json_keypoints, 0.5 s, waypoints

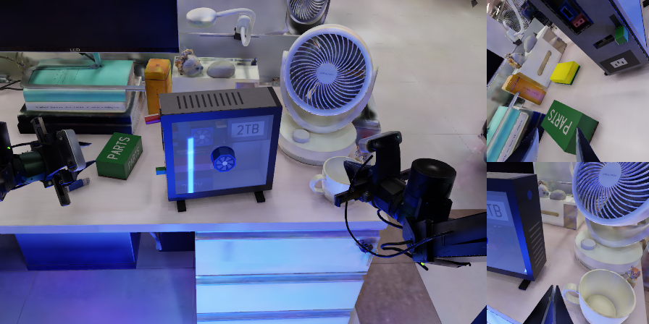R 406 -207 176, 83 52 -18, 53 -85 1, 0. L 419 300 133, 75 -62 -24, -57 -42 -70, 31. Camera -246 -40 699, 77 4 -64, 9 -99 5
{"right": {"points": [306.1, -269.2, 197.8, 400.9, -198.3, 175.9, 411.5, -215.2, 176.0]}, "left": {"points": [329.2, 374.3, 161.4, 404.4, 289.4, 114.7, 433.5, 310.7, 150.3]}}

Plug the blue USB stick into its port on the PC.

{"right": {"points": [306.2, -269.4, 197.6, 401.0, -198.4, 175.6, 411.6, -215.3, 175.7]}, "left": {"points": [346.5, 450.9, 109.6, 404.0, 356.9, 55.6, 442.8, 390.8, 62.8]}}
